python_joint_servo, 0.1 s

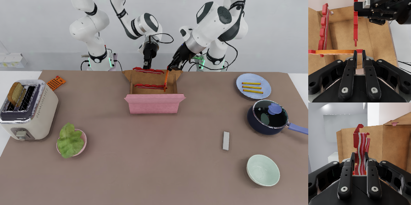R joints 47 -7 30 -151 -89 97 -124, 340 -67 195, 99 -16 -3, -3 3 -100, 22. L joints -21 -19 -13 -132 -38 117 85, 361 56 228, -11 -48 -87, -99 17 3, 13. Camera 1052 -32 900, -58 1 -81, 0 100 2
right.servo_j([0.813, -0.125, 0.516, -2.627, -1.552, 1.693, -2.166])
right.gripper.move(0.022)
left.servo_j([-0.373, -0.327, -0.235, -2.299, -0.658, 2.047, 1.480])
left.gripper.move(0.013)

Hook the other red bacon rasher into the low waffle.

right.servo_j([0.811, -0.118, 0.515, -2.609, -1.557, 1.700, -2.179])
right.gripper.move(0.000)
left.gripper.move(0.000)
